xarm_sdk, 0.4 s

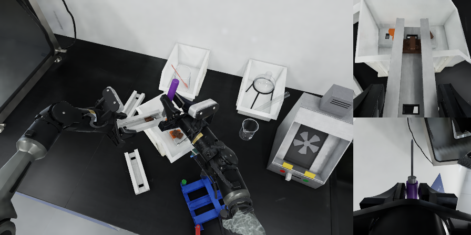R 529 120 286, 59 80 12, -78 53 34, 18. L 471 239 181, 50 -45 -74, -67 -74 0, 47. Camera 171 -8 790, 51 16 -84, 30 -95 1
right.set_servo_cartesian([529.2, 120.3, 286.4, 71.1, 69.2, 125.6])
right.set_gripper_position(154)
left.set_servo_cartesian([471.1, 239.2, 181.2, -179.7, -42.6, -42.5])
left.set_gripper_position(408)

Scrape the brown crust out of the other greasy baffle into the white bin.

right.set_servo_cartesian([529.2, 139.5, 301.2, 69.8, 66.8, 122.9])
right.set_gripper_position(0)
left.set_servo_cartesian([459.7, 224.9, 199.8, -183.1, -44.3, -42.6])
left.set_gripper_position(32)
